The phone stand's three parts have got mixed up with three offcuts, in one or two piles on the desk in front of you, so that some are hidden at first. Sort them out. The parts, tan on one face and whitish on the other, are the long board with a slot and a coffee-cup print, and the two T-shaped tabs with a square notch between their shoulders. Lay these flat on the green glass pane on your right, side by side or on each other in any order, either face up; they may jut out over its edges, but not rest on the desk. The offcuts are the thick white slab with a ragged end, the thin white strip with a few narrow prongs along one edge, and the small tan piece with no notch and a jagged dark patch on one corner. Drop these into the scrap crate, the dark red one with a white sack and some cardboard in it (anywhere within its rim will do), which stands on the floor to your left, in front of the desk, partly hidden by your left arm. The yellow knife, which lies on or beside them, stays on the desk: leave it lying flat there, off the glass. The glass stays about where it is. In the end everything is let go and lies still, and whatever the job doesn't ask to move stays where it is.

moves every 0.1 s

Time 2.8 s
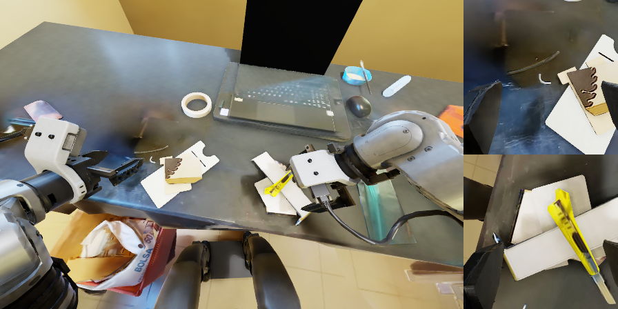C563 R539578269467594489479504598080e577529234 L449572285519565574598494480080e456560218

R501504511506482487500
R501505512506482488500
R499503514507482489500
R500502515508483489500
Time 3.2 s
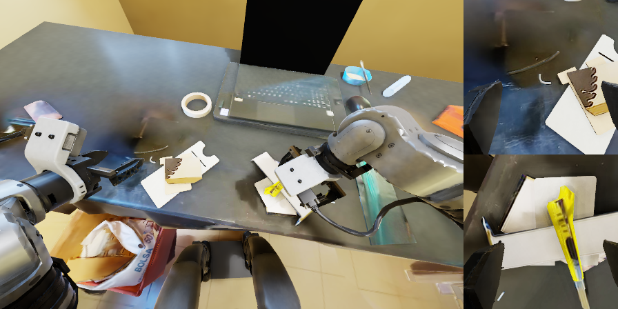C563 R538581271482598487457504590080e575527240 L449572285519565574598494480080e456560218

R501499513507489492500e496490512
R501498513508489493500e496488511
R501499513508488493500
R497499511507489495500
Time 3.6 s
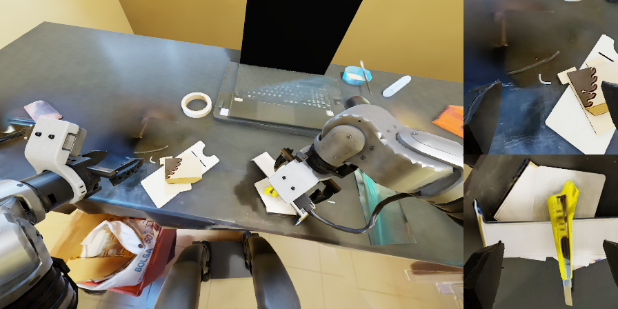C563 R538582272492599490446504584080e573525243 L449572285519565574598494480080e456560218

R498498514508489494500
R498497515509488494500
R498496514508491496500
R500495512506496498500e498492506
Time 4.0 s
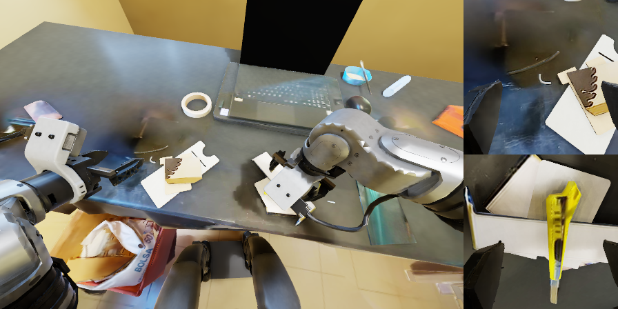C563 R537584273499600494435504576080e571526245 L449572285519565574598494480080e456560218

R499493512505499500500e499492505
R499493510504500500500
R499494508503501501500
R499493509503501501500
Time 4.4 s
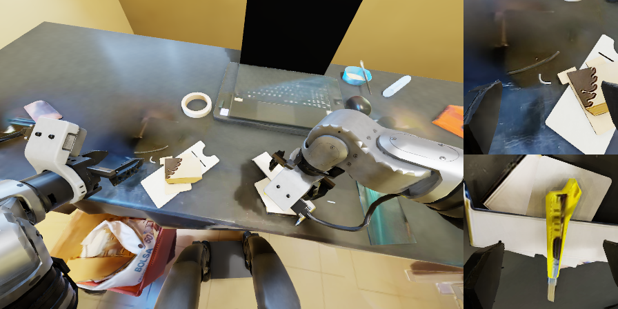C563 R538584274500600496433503574080e571524245 L449572285519565574598494480080e456560218

R499493510503501501500
R499493510503501501500
R499493510503502501500
R499492510504501501500
R499492510504501501500
R499492510504501501500
R499493510503502501500
R499493510503502501500
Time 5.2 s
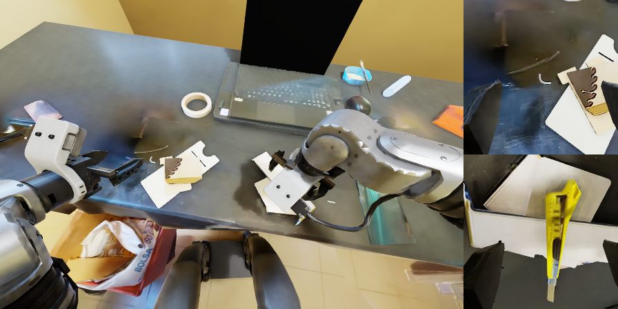C563 R538584273500600496433503574080e571525245 L449572285519565574598494480080e456560218

R501499514503502500460
R503505518504503501460
R503508518504502500471
R503507515504502500490
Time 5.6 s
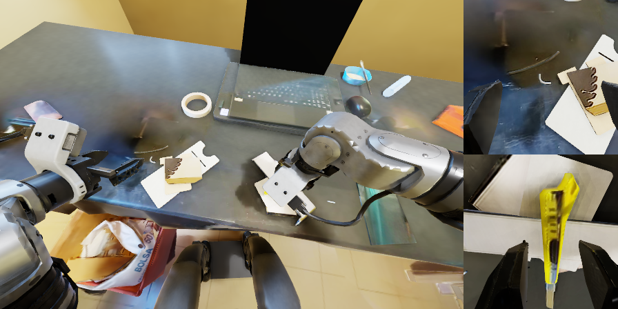C563 R538587275499600495434503576040e570526246 L449572285519565574598494480080e456560218

R502506512503501500500
R502505511504501500500
R501501511504501500471
R501497511504501500471
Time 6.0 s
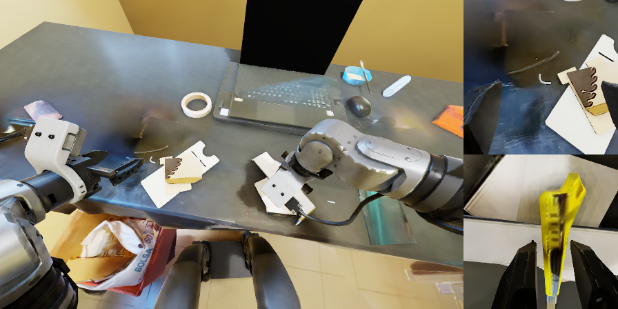C563 R538591275499600495435503576026e569527246 L449572285519565574598494480080e456560218

R501494511504501500483
R500494511503501500490
R500494511504501500490
R501494511504501500490
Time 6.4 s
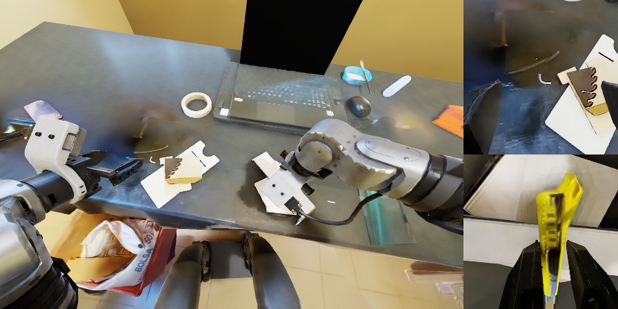C563 R538591275499600495434503575020e569527246 L449572285519565574598494480080e456560218

R501488511504501500490
R501483511504501500490
R502476510504501500490
R502471511504501501490
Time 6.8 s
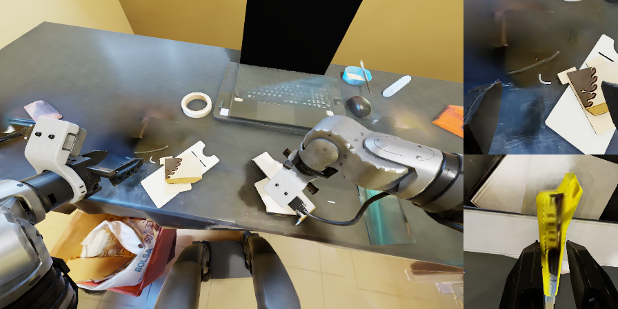C563 R540588275501600496434504575020e571526246 L449572285519565574598494480080e456560218

R506469508504501502490
R508469506503501502490
R505476507503501502490e507482499
R498485508503500502490e502488502
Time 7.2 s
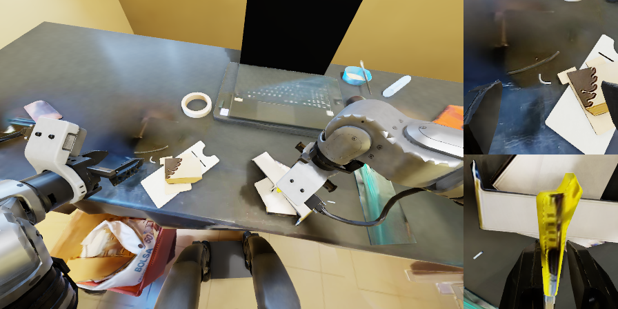C563 R542581275500600496435503576020e574521244 L449572285519565574598494480080e456560218

R497491509503501501490
R499493508503501501490
R499492510504501501490
R498491510504501501490
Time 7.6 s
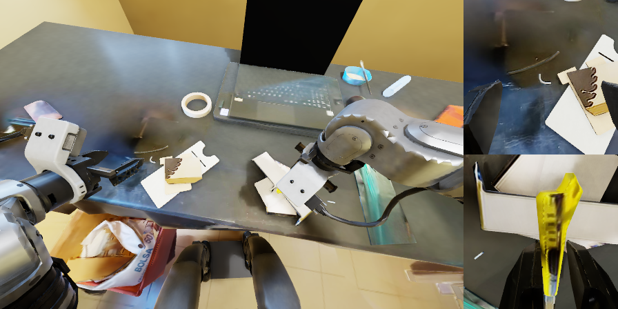C563 R542581274500600495434504575020e574520244 L449572285519565574598494480080e456560218

R499492510504501501490
R499492510504501501490
R499492511504501501490
R499492510504502501490
R500492510504502501490
R500492510504501501490
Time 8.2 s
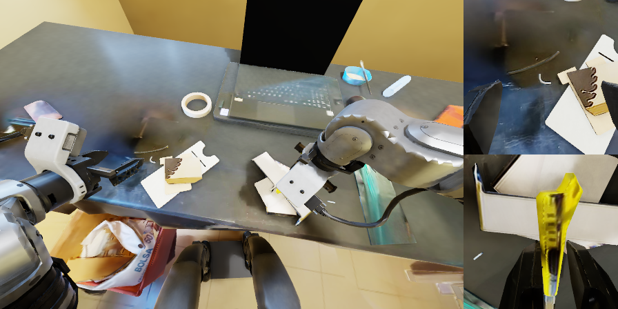C563 R542581274500600496434503575020e574520244 L449572285519565574598494480080e456560218

R500492510503501501490
R499492510503501501490
R499492510503502501490
R499492511504502501490
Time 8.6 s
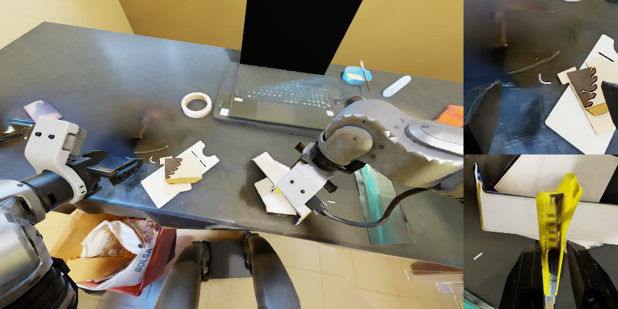C563 R542581274500600496434503575020e574520244 L449572285519565574598494480080e456560218

R499492511504502501490
R511492514504496501490 L504502500498506501500
R523492518504490501490 L508505501495512501500
R533494520503485501490 L512507501493517502500
R535495521503483501490 L515508502493519503500
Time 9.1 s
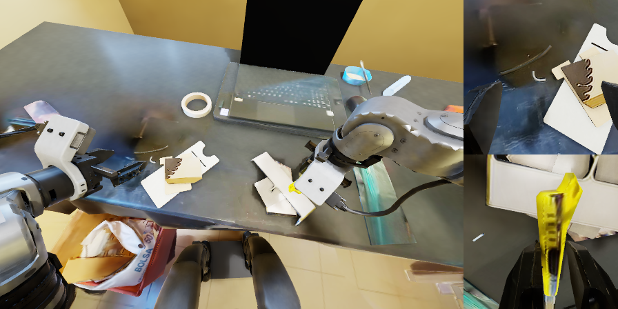C563 R550581276499600495425503566020e575518243 L451574285527569567594494467080e452558219

R536497521504483501490 L516508501493521503500
R539499521504483500490 L515508501493521504500
R537503520504485500490 L514508501493521504500
R533507518503486500490 L514508501493520504500e481487510
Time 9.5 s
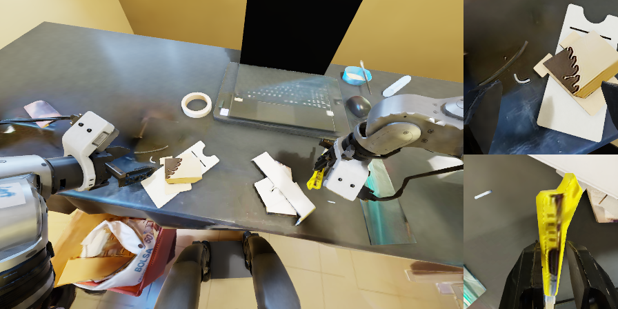C563 R560584281498600496413500549020e573518245 L457577285539576552583495445080e447555222

R525511514503491499490 L514508501494520505500e481486511
R520513510502495498490 L515508501494521505500
R514513509503499499490 L516508502495521505500
R509513509 L513507502495520506500
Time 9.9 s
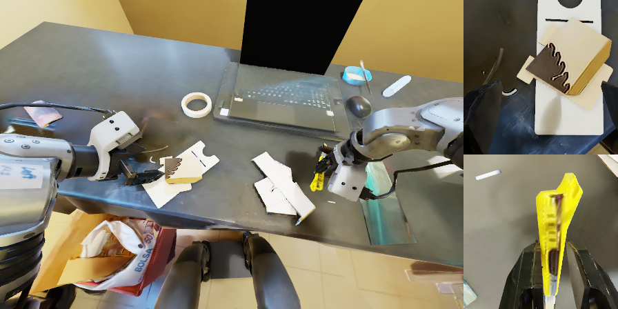C563 R565592282497600496409499542020e569522249 L462580285545582536567495426080e442551226

R507505510503501499515 L511507501496520506500
R506499509503501498515 L511507501496520507500e491485515
R506484508503502498540 L511507502497520507500e492484516
R504473509503502499540 L510506503497519508500
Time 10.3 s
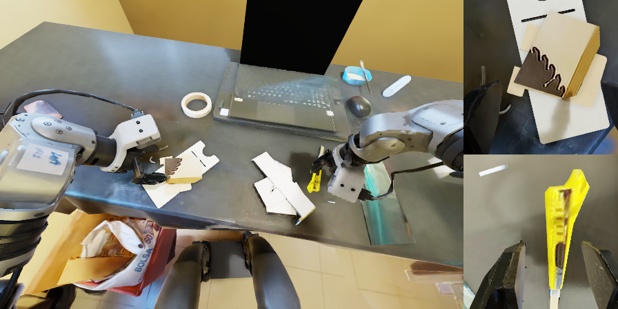C563 R567592282500600496409502542054e568522249 L466582285545587520547496412080e440547232

R501467510503502501534 L512507502498517506500
R496469510503501502516 L507505502499514506500
R497471510504501502506 L504503503500511504500
R498476510504501501500 L502500504500508503500e497489509
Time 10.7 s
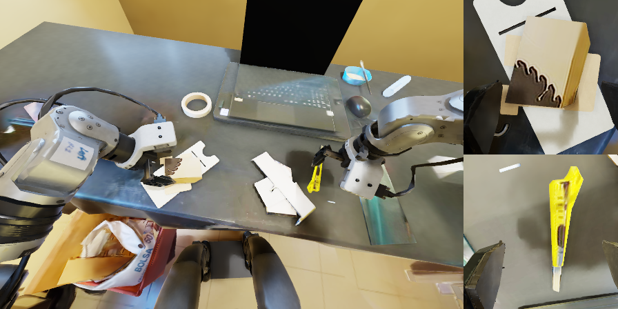C563 R568585281500600495409502542079e571518248 L470585284542590510531496405080e441545235

R497483511504501501500 L503500505501509504500e497488511
R497488511504502501500 L506500504500510504500
R499490510504502501500 L507501504500511504500
R500490511504502502500 L503500505501507503500
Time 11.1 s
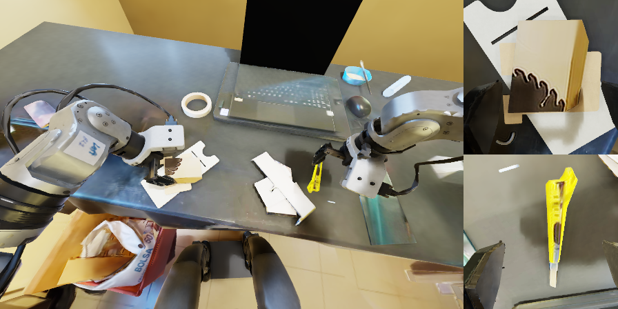C563 R567583282500600495409502542079e572517248 L472587285538593504518496402080e441542239

R501491510504502501500 L504499505501507502500
R500491510504502501500 L505499506502508503500
R500491510504502501500 L505498508502510504500
R500491510504502501500 L503498507502506502500e500491508
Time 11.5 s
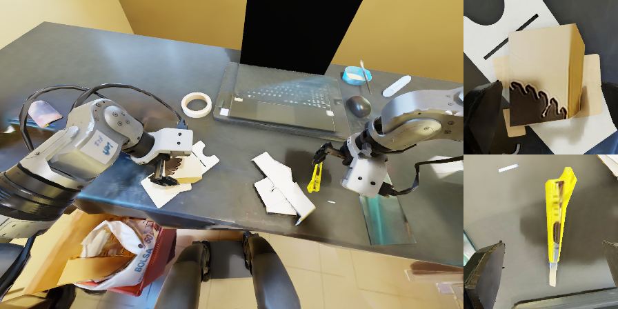C563 R567583282500600495409502542079e572517248 L474588285534594499507497400080e442541241

R501492510504502501500 L500497506502502501500e498492505
R500492510504502501500 L500496504
R501491510504502501500 L500494506
R501492509504502500500 L499493507502499499500
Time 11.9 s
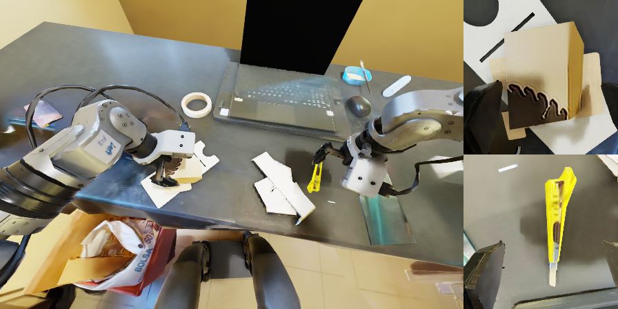C563 R567583282500600495409502542079e572517248 L474589284533594498505496400080e442540242

R501492509504502501500 L499493507502498499500
R501492510504502501500 L499493508503498499500
R501492509503502501500 L499493508503498499500
R501492509503502500500 L499493508503499499500
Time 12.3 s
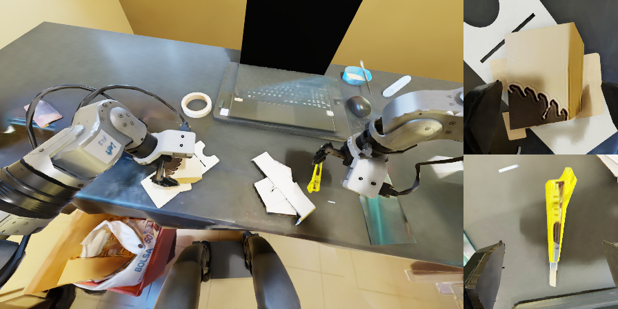C563 R567583282500600495409502542079e572517247 L474589284533594498505496400080e442540242

R500492510504502500500 L499493507502498499500
R499492510504502501500 L498493507502498499500
R499492510504502501500 L498493507502498499500
R500491509503502501500 L499493507502498499500
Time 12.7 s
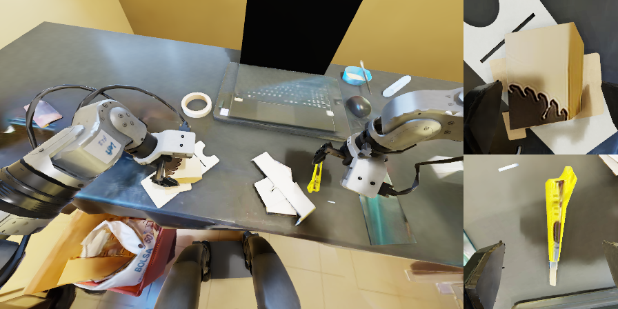C563 R567583282500600496409502542079e572517247 L474589284533594498505496400080e442540242

R500491509503502501500 L498493507503498499500
R501492509504502501500 L500495508503498499500
R500492510504502501500 L502498509503499499500
R500492510504502501500 L504501508
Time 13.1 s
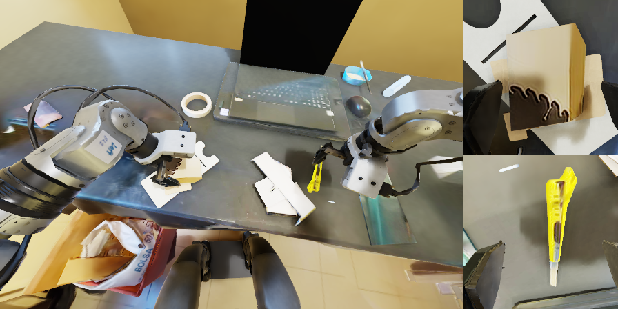C563 R567583282500600495409502542079e572517247 L475589284533594499505497400080e442540242

R501492510504502501500 L504501508
R500492510504502501500 L502498508
R500492510503501501500 L500496508
R501492509503501500500 L500494508502498499500
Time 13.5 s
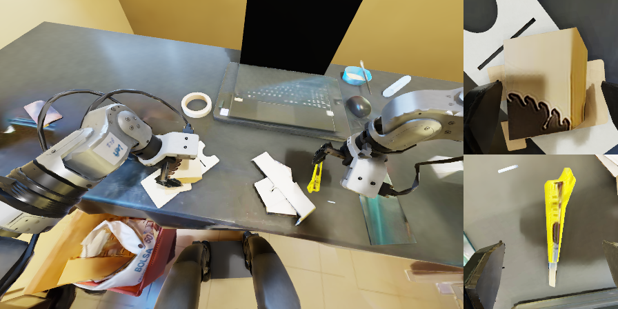C563 R566583282499600495409501542079e572517247 L475591284533594498505496400080e443541242

R501492509504502500500 L500494508
R502492510504502500500 L500494508
R502492509504502500500 L500493508503498499500
R501492509503502501500 L500493508503499499500
